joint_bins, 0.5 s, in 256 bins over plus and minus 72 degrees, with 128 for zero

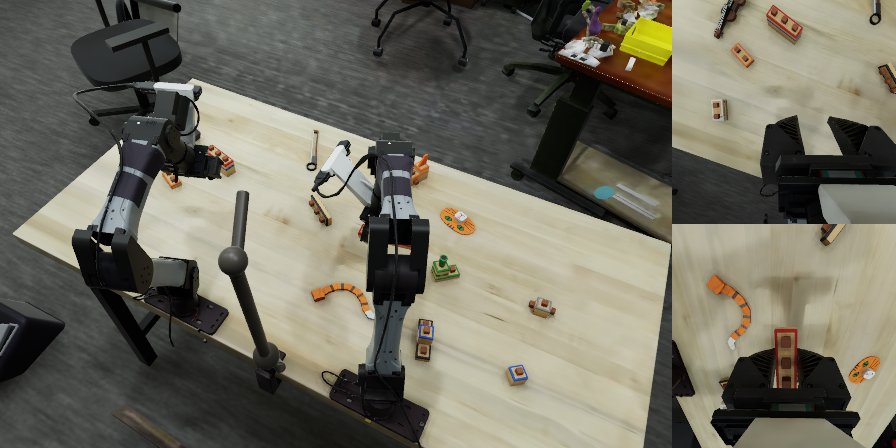R joints 25 103 93 -76 -5 -68, 309 -86 127, 2 11 -99, 100 6 3, 31. L joints 19 56 68 -72 0 0, 218 325 214, 47 17 -87, 33 -94 -1, 51. Camera -382 -345 1064, 56 29 -78, 47 -88 0

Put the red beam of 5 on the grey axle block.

84 116 116 136 126 147 0 128 128 128 128 128 128 139
